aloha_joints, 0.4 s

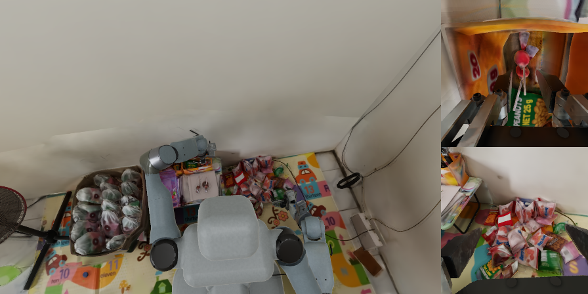R joints -122 68 69 136 27 -27 -30, 303 -311 386, 78 26 -57, 32 -95 0, 101. L joints 142 81 -62 -68 -74 28 29, 582 94 249, 13 -1 -99, -99 -9 -13, 30. Camera -86 18 1635, 48 -3 -88, -8 -100 -1
[2.475, 1.419, -1.083, -1.191, -1.291, 0.494, 0.515, 0.30, -2.130, 1.181, 1.213, 2.381, 0.479, -0.472, -0.529, 1.00]

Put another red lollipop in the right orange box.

[2.225, 1.260, -1.081, -1.500, -1.319, 0.551, 0.502, 0.30, -2.130, 1.181, 1.213, 2.381, 0.479, -0.472, -0.529, 1.00]
